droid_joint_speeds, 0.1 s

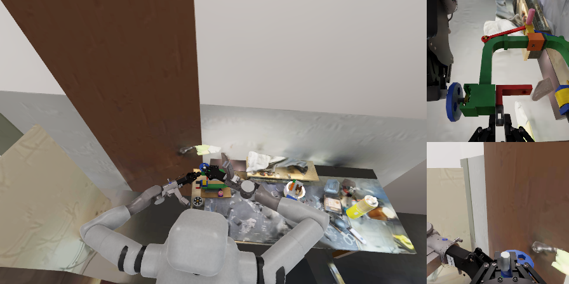R joints 87 52 -107 -109 79 -14 3, 469 35 300, 44 89 -7, 90 -45 -1, 13. L joints -40 60 68 -101 33 -13 18, 482 75 211, 57 -82 -2, -1 2 -100, 12. Camera -102 -39 1193, 65 4 -76, 8 -100 2

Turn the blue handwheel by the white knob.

[-0.01, -0.07, 0.00, 0.02, 0.00, 0.00, -0.05, 0.86, 0.00, 0.00, 0.00, 0.00, 0.00, 0.00, 0.00, 1.00]
